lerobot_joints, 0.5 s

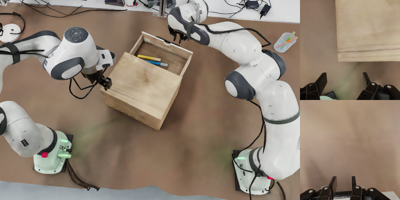R joints 39 50 -9 -58 8 107 56, 637 -98 167, -2 -1 -100, -43 -90 2, 32. L joints -43 -34 -5 -150 -2 115 -23, 244 262 293, 1 0 -100, -37 -93 0, 70. Camera -174 1 1164, 39 3 -92, 9 -100 1
{"right_j1.pos": 38.6, "right_j2.pos": 50.4, "right_j3.pos": -9.2, "right_j4.pos": -58.5, "right_j5.pos": 8.2, "right_j6.pos": 107.2, "right_j7.pos": 56.0, "right_grip.pos": 37, "left_j1.pos": -42.7, "left_j2.pos": -34.0, "left_j3.pos": -5.2, "left_j4.pos": -150.0, "left_j5.pos": -2.4, "left_j6.pos": 115.1, "left_j7.pos": -23.5, "left_grip.pos": 80}

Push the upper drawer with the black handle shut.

{"right_j1.pos": 45.3, "right_j2.pos": 41.0, "right_j3.pos": -8.6, "right_j4.pos": -77.6, "right_j5.pos": 7.1, "right_j6.pos": 117.9, "right_j7.pos": 57.4, "right_grip.pos": 37, "left_j1.pos": -42.7, "left_j2.pos": -34.0, "left_j3.pos": -5.2, "left_j4.pos": -150.0, "left_j5.pos": -2.4, "left_j6.pos": 115.1, "left_j7.pos": -23.5, "left_grip.pos": 80}
